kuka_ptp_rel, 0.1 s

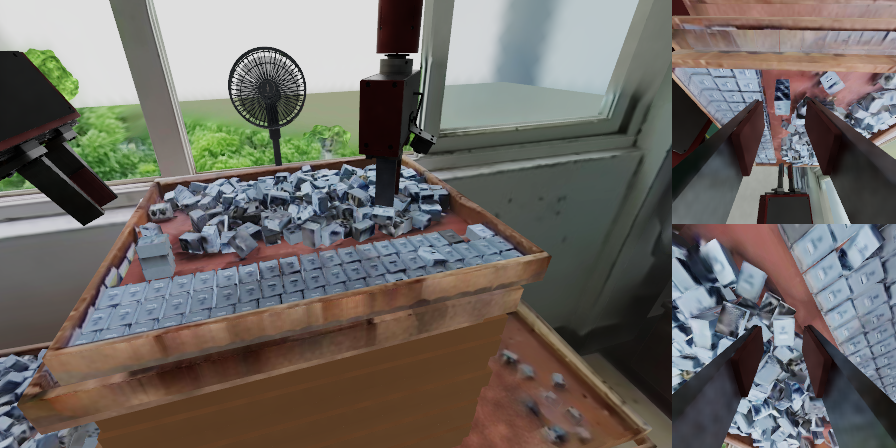R joints 48 90 -15 -61 -41 -102 1, 465 -165 45, 0 1 -100, -85 52 1, 33. L joints -49 66 15 -72 34 -90 36, 442 176 84, 1 -41 -91, 100 5 -1, 33. Torso joints 338. Base. Head -14 30. Camera 85 -11 223, 85 -18 -49, -22 -97 -2

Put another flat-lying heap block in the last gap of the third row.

R: PTP_REL {A1 -0.04, A2 -0.04, A3 -0.07, A4 -0.32, A5 -0.01, A6 0.23, A7 0.00}
R: GRIP(33.0)
L: GRIP(32.8)
